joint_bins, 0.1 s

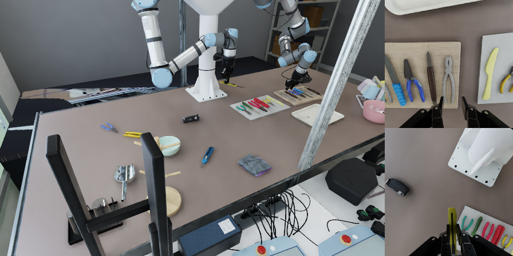R joints 22 -42 114 -121 104 -132, 311 -30 224, 0 0 -100, -44 90 0, 18. L joints -53 -94 -104 -82 -136 -29, 384 516 93, -34 3 -94, -9 -100 0, 41. Camera 1445 -870 789, -74 38 -56, 45 89 0

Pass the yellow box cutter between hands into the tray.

128 129 128 127 128 125 0 128 128 128 128 128 128 120
